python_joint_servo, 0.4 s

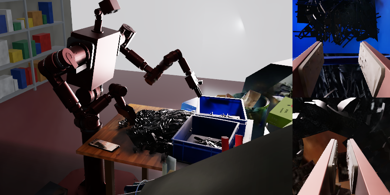R joints 128 -101 -147 -92 16 88 4, 194 65 17, 23 39 -89, 86 -52 0, 9. L joints 23 92 -46 -80 -17 99 -53, 576 238 192, 51 -2 -86, 12 -99 9, 35. Camera 923 -1679 872, -32 88 -34, 94 34 0
right.servo_j([2.240, -1.766, -2.559, -1.603, 0.279, 1.538, 0.071])
right.gripper.move(0.009)
left.servo_j([0.396, 1.601, -0.795, -1.402, -0.296, 1.723, -0.932])
left.gripper.move(0.035)

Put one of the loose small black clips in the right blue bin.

right.servo_j([2.258, -1.789, -2.531, -1.661, 0.282, 1.631, 0.074])
right.gripper.move(0.000)
left.servo_j([0.401, 1.601, -0.794, -1.414, -0.294, 1.728, -0.936])
left.gripper.move(0.034)
